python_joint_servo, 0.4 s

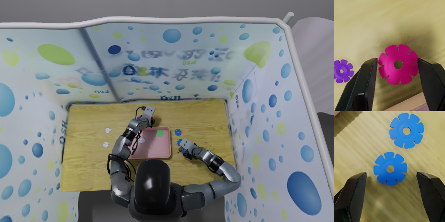R joints -45 -71 50 -23 59 50 10, 232 -148 34, 25 33 -91, 79 -61 0, 50. L joints -77 27 -44 42 -67 60 13, 400 70 46, 45 -20 -87, -37 -93 2, 39. Camera 44 -23 1134, 36 0 -93, 4 -100 2
right.servo_j([-0.778, -1.235, 0.865, -0.400, 1.034, 0.869, 0.176])
right.gripper.move(0.050)
left.servo_j([-1.337, 0.466, -0.770, 0.732, -1.172, 1.045, 0.223])
left.gripper.move(0.039)

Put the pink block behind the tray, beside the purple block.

left.servo_j([-1.395, 0.358, -0.830, 1.027, -1.070, 0.907, 0.104])
left.gripper.move(0.029)
